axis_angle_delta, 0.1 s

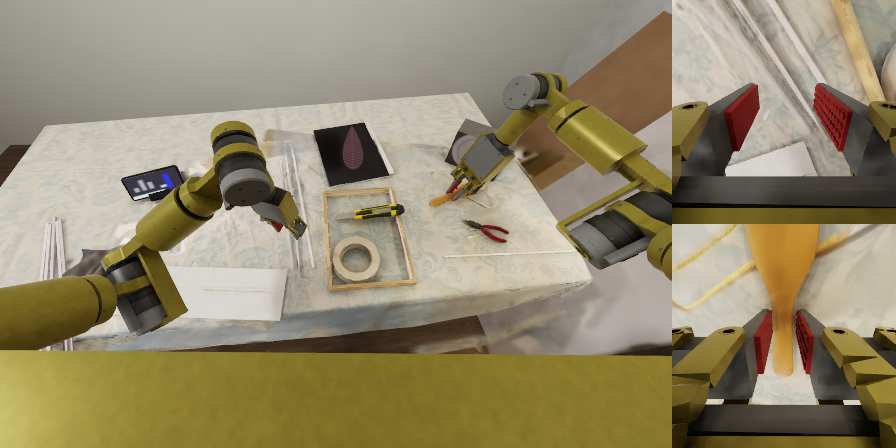R 614 -360 24, 2 21 -98, -90 -42 -11, 21. L 438 133 80, 17 -6 -98, -40 -92 -2, 47. Base. Head 0 55. Camera 63 0 684, 55 1 -84, 1 -100 -1

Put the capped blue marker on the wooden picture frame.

right rotation: 0.06 0.53 -0.85 0.1; gripper: 0.0
left position: 0.6 6.0 0.1; rotation: -0.01 0.00 1.00 8.6; gripper: 5.0
base: 0.0 0.0 0.0
